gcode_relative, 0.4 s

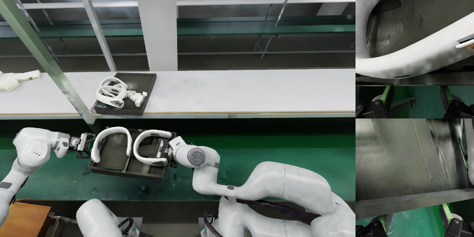R 355 -19 312, 47 32 -82, 88 -23 41, 79. L 386 427 330, 26 -60 -75, -94 2 -34, 79. Camera -46 -66 1078, 66 2 -75, 1 -100 -2

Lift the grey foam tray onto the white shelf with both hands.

T1 G91 G1 X2.6 Y-27.5 Z40.9 A2.7 B-0.1 C3.9 S78.4
T2 G91 G1 X-5.2 Y-22.3 Z37.7 A2.4 B-0.1 C3.2 S79.0
